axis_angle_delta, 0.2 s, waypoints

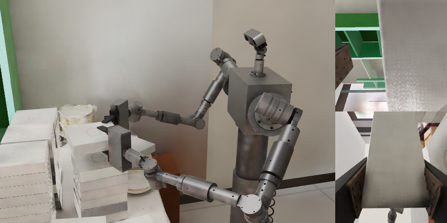R 678 32 377, 47 88 -1, 0 -1 -100, 41. L 682 188 393, 58 -81 -1, 0 1 -100, 78. Base. Camera 553 1540 990, -9 -94 -34, -100 9 0

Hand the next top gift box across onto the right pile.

right position: -0.5 -0.5 0.8; rotation: 0.79 0.33 0.51 0.6; gripper: 0.0
left position: -0.3 0.8 0.9; rotation: -0.53 -0.85 -0.05 0.2; gripper: 7.8
base: 0.0 0.0 0.0
